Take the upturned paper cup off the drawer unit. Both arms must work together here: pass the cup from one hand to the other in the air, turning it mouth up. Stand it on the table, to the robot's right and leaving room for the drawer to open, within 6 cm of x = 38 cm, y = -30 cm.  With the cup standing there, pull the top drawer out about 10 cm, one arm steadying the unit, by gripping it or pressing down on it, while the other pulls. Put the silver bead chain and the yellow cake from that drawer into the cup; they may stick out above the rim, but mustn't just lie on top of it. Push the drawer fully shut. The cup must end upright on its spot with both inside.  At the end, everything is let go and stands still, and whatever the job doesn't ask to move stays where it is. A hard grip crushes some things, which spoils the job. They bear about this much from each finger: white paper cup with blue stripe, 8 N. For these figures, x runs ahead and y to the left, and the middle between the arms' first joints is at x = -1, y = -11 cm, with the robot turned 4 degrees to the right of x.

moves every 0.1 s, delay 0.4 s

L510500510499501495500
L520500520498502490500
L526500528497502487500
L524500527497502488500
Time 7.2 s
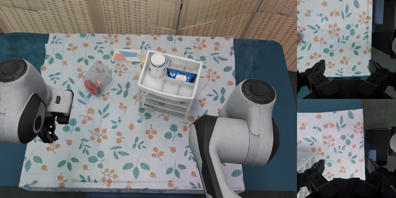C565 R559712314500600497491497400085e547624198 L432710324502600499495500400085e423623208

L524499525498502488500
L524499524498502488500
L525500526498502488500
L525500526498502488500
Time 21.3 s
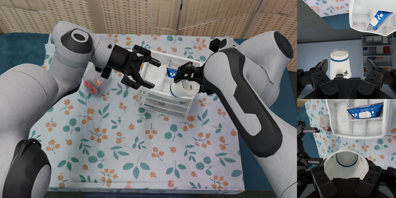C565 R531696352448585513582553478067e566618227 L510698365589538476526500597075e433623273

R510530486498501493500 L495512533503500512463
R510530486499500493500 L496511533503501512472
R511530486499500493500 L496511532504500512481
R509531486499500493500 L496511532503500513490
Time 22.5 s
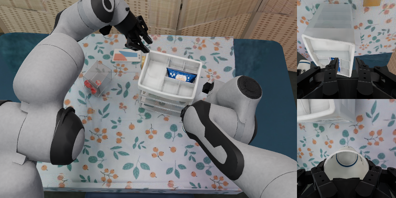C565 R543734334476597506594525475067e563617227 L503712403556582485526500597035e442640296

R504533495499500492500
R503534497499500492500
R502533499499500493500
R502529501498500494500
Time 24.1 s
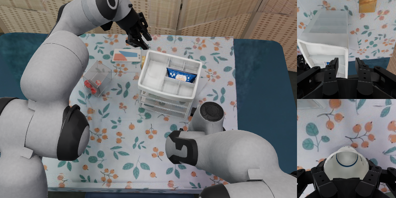C565 R548770328500600500596500474067e548620255 L502712406552584486526500597035e444643299

R500501502
hold
hold
hold
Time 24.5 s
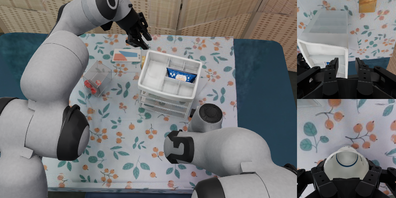C565 R548773328500600500597500474067e547621258 L502712406553584486526500597035e444643299

hold
R500500500499500500518 L507511498
R500500500500500500518 L513521496
R500500500500500500515 L517527496
R500501500500500500507 L514523496
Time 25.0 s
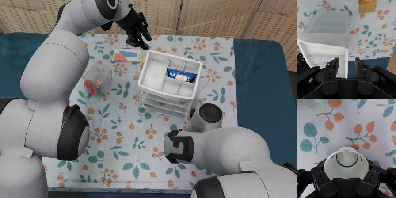C565 R548773328500600500597500474067e547621259 L502712406553584486526500597035e444644299

R500486499 L509515497
R500471500 L507513497
R500471500 L505508498
R501473498502501499500 L503503499
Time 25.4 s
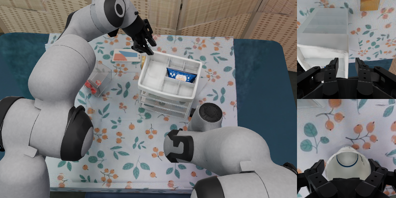C565 R548773328500600500597500474085e547621257 L507721405552584485526501597035e446645300

R501475498504502497500 L500499500
R500470498505502498500
R494471501506503497500
R488477508509505496500
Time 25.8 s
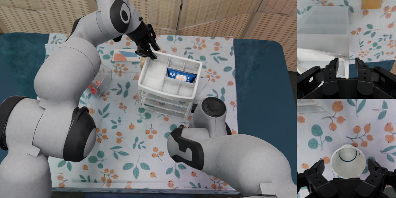C565 R548764329500600500596500474085e552618248 L510725404553584485526500597035e447646300

R478483514511505495500 L499500499500500500466
R476487513511505496500 L499500499500500500466
R478491515510506495500 L500500499500500500469
R477490516510506495500 L500500500500500500478
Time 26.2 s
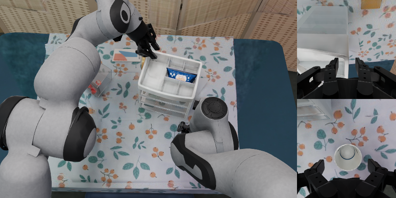C565 R547752330504600508595499470085e556617236 L510725404553584486526500597035e447646300

R477489518511505495460 L500500500500500500487
R477489517511505495460 L500500500500500500492
R477490516511503495463 L500500500500500500492
R476490517511501495472 L500500500500500500492
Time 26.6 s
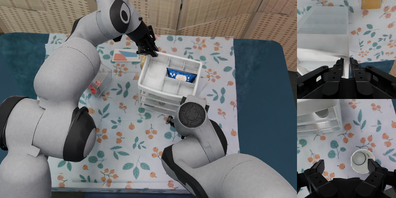C565 R537746336511597523592499462085e553616233 L510725404553584486526500597011e447646300

R479490517511496496481
R482492514510493496490
R487494511508493498500
R492497506504496499500
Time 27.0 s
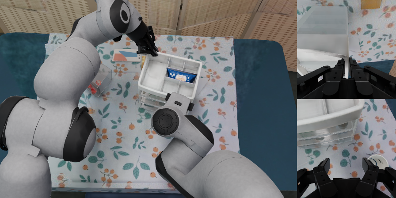C565 R526742342518591537590499457060e548616235 L510725404553584486526500596008e447646300

R493497505503497499500
R493497505504496498500
R491497505505496499500
R494499504503497499500
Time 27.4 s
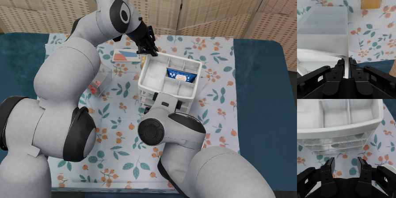C565 R519738347519585550594500465045e546617236 L510725404553584486526500596008e447646300

R495498505503497499500
R494497505503498499500
R493498504503498499500
R495499503502498499500
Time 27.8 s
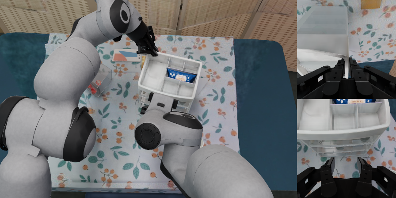C565 R517737349518582555595500470045e545617237 L510725404553584486526500596008e447646300

R498499502
hold
hold
hold
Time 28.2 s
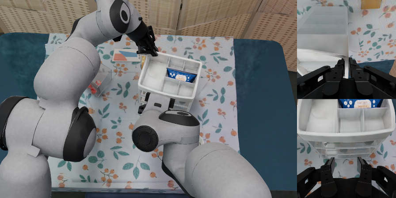C565 R514736351517579558596499473045e545617238 L510725404553584486526500596008e447646300

hold
R501512503
R503524507501500500500
R505532511502499500500
R504528513
R504525511503500500500
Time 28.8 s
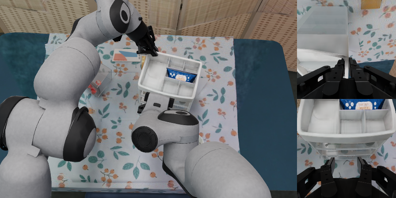C565 R514736351517579559596499474045e545617240 L510725404553584486526500596008e447646300

R504526510
R503516512
R503504514
R504496514
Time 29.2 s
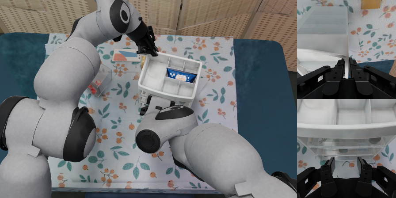C565 R516748355516578560597499474045e545619252 L510725404553584486526500597008e447646300

R504500511
R503502512
R503500514
R503499507
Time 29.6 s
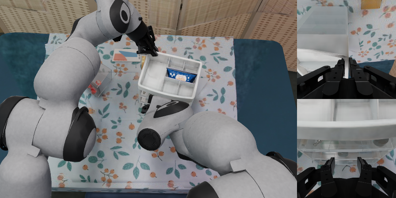C565 R517753360517577562597500474045e545622261 L510725404553584486526500597008e447646300

R502500502
R501499502500500499540
R501499502500500499540
R501499501501500500537
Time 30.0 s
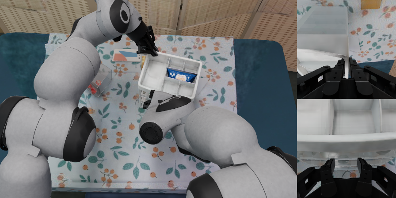C565 R518753364516577562597500474045e545623263 L510725405553584486526500597008e447646300

R500499501501500500533
R499498497501500500533
R497498492500500500533
R494498480500500500533
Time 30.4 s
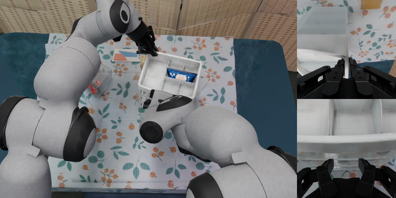C565 R519754364517577561597499474052e545623264 L510725404553584486526500597008e447646300

R492498472500500500533
R490498466500500499533
R490498467501500499533
R494498480501500499533
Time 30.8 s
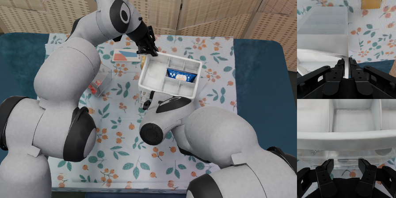C565 R518754362516577562597500474052e545622262 L510725404553584486526500597008e447646300

R495498484501500500533
R495498486500500500533
R494498481500500500533
R495498483500500500533
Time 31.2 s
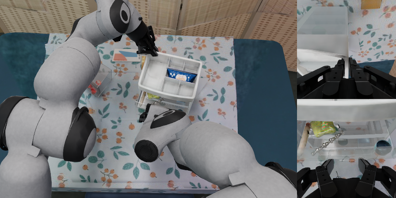C565 R515754350517577562597500474052e544620254 L510725404553584486526500597008e447646300

R497498489501500499533
R498498492501500499533
R498498492500500499533
R498498492500500500533
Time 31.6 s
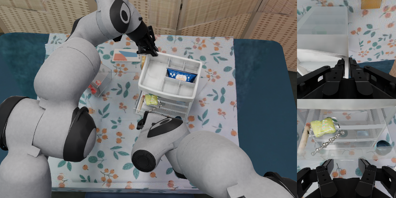C565 R513754343517577561597500474052e543619250 L510725404553584486526500596008e447646300

R498498492500500500533
R498498492501500500533
R498498494501500500533
R499498497501500500491
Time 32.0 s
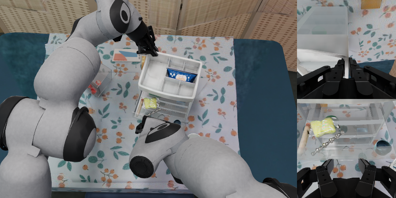C565 R512754340517577561597500474052e543618247 L510725404553584486526500596008e447646300

R500498500500500500491
R500498500500500500491
R500497500
R500497500
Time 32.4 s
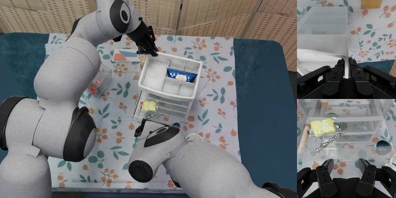C565 R511754337517577562597500474052e542618245 L510725404553584486526500596008e447646300

R500498501
R501498500
hold
hold
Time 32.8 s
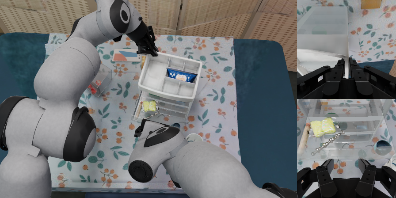C565 R511754337517577562597500474049e542618245 L510725404553584486526500596008e447646300

R500500500
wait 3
R496500488
R493500475
R494475478498507503500
R499450492495515506500
R501437504492518508500e519501436
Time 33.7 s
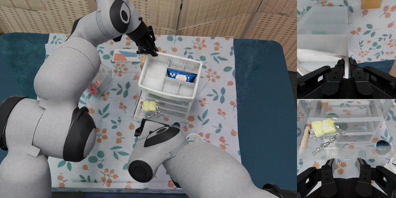C565 R511753337517577562597500474043e543618243 L510725404553584486526500596008e447646300

R501441500490519509500e525503448
R503456507489521510478e519502477
R504466518489521511478e511500501
R506487529490518509481
